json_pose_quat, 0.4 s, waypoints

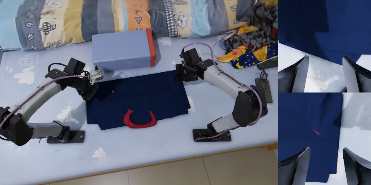R 296 -260 116, 46 13 -88, 18 -98 -5, 55. L 208 255 135, 21 -42 -89, -84 -53 5, 56. Camera -209 -21 983, 44 1 -90, -1 -100 -2
{"right": {"position": [0.296, -0.260, 0.116], "rotation": [0.046, -0.966, -0.081, -0.240], "gripper": 0.055}, "left": {"position": [0.208, 0.255, 0.135], "rotation": [0.138, 0.853, -0.463, 0.195], "gripper": 0.056}}

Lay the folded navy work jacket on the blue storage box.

{"right": {"position": [0.337, -0.269, 0.129], "rotation": [0.024, -0.956, -0.076, -0.281], "gripper": 0.056}, "left": {"position": [0.246, 0.277, 0.135], "rotation": [0.068, 0.930, -0.265, 0.245]}}
